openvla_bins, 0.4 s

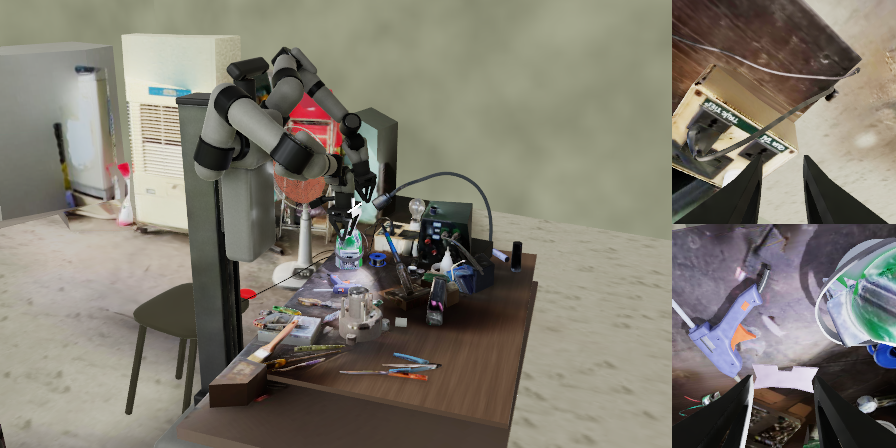R 28 31 1910, 4 94 34, 46 -32 83, 39. L 100 -85 2184, 16 91 39, -34 -32 88, 26. Camera 823, 0 -94 -34

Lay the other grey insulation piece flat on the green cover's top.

131 90 167 129 59 106 99 128 128 128 128 128 128 71
